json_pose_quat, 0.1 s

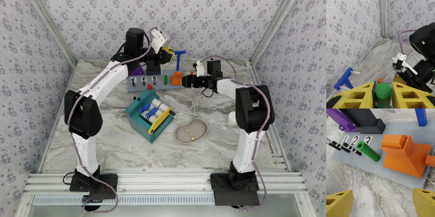R 497 -125 101, 49 67 -56, 46 -74 -50, 61. L 492 -35 304, 42 -86 -29, -90 -42 -4, 15. Camera -112 -3 855, 50 1 -86, 0 -100 -1
{"right": {"position": [0.497, -0.125, 0.101], "rotation": [0.335, -0.872, -0.134, -0.331], "gripper": 0.061}, "left": {"position": [0.492, -0.035, 0.304], "rotation": [0.304, 0.671, -0.442, 0.511], "gripper": 0.015}}

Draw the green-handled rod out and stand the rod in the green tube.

{"right": {"gripper": 0.060}, "left": {"position": [0.508, -0.040, 0.286], "rotation": [0.289, 0.670, -0.441, 0.522], "gripper": 0.000}}
